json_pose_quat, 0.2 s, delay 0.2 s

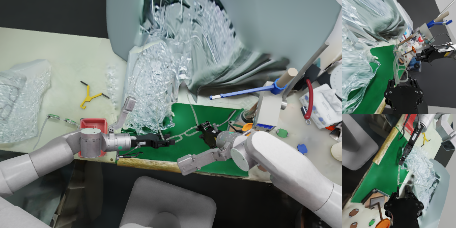R 392 -13 200, 23 45 -86, 62 62 49, 21. L 351 87 133, 38 -86 -33, -37 -47 80, 44. Camera 195 28 1003, 27 8 -96, 30 -96 0
{"right": {"position": [0.392, -0.013, 0.200], "rotation": [0.029, 0.350, 0.900, 0.259], "gripper": 0.021}, "left": {"position": [0.351, 0.087, 0.133], "rotation": [0.510, 0.815, -0.055, 0.271], "gripper": 0.044}}

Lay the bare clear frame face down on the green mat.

{"right": {"position": [0.393, -0.015, 0.200], "rotation": [0.030, 0.351, 0.900, 0.257]}, "left": {"position": [0.352, 0.061, 0.101], "rotation": [0.422, 0.801, -0.206, 0.370], "gripper": 0.000}}
